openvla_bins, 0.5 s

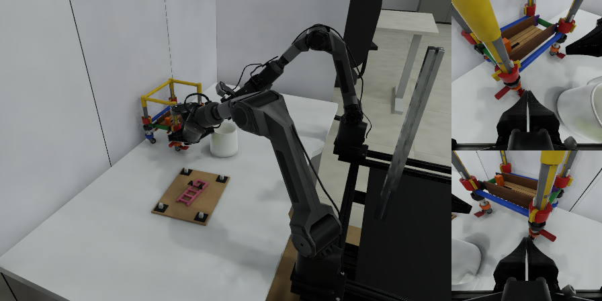R -55 -118 1267, -81 54 22, -13 -54 83, 0. L -124 -34 1127, -24 24 94, 94 -20 29, 0. Camera 643, 0 -84 -55

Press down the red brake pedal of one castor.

128 128 128 128 128 128 0 128 129 129 128 128 128 0
